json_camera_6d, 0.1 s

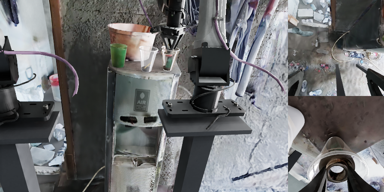R 108 -188 806, -6 86 50, 50 -41 76, 27. L -367 -335 549, -11 56 82, 99 -2 15, 90. Camera 279, 7 -89 -46
{"right": {"position": [0.108, -0.188, 0.806], "rotation": [-0.865, -0.294, 0.407, 0.499, -0.413, 0.762], "gripper": 0.027}, "left": {"position": [-0.367, -0.335, 0.549], "rotation": [-0.106, -0.827, 0.552, 0.988, -0.024, 0.154], "gripper": 0.090}}

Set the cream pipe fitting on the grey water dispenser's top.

{"right": {"position": [0.111, -0.225, 0.786], "rotation": [-0.859, -0.354, 0.369, 0.507, -0.490, 0.709], "gripper": 0.021}, "left": {"position": [-0.367, -0.335, 0.549], "rotation": [-0.106, -0.827, 0.552, 0.988, -0.024, 0.154], "gripper": 0.090}}
